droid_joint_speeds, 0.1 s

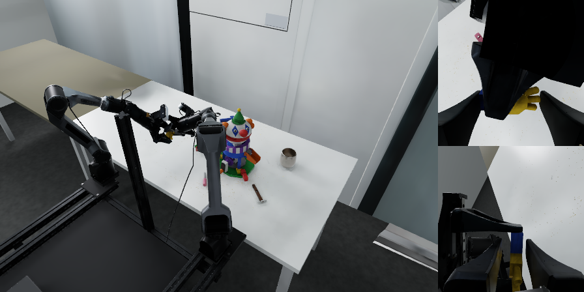R joints 41 126 -98 66 61 -36, 271 165 164, -28 79 -54, 56 -33 -76, 29. L joints -24 63 -29 -17 18 39, 253 161 159, 55 -33 -77, -68 -71 -19, 75. Camera -458 -636 948, 63 45 -63, 59 -81 1

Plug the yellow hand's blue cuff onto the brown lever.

[0.00, 0.00, 0.00, 0.00, 0.00, 0.00, 0.73, 0.00, 0.00, 0.00, 0.00, 0.00, 0.00, 0.36]
